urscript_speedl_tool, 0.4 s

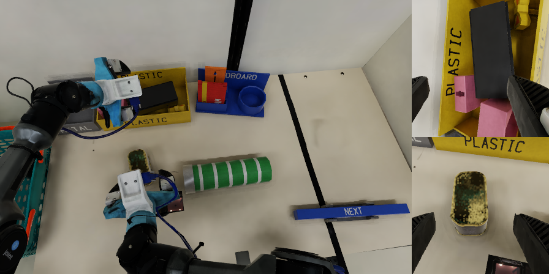R -150 625 160, -21 66 72, 96 1 27, 85. L -199 565 401, 25 75 61, 19 58 -79, 81. Camera 706, 2 91 42, 100 -2 0

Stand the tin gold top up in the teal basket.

speedl(in_tool([-0.002, 0.001, 0.000, 0.01, 0.00, 0.00]), a=5) # right
rq_move(21) # right
speedl(in_tool([0.000, 0.001, -0.001, 0.00, 0.00, 0.00]), a=5) # left
rq_move(29) # left
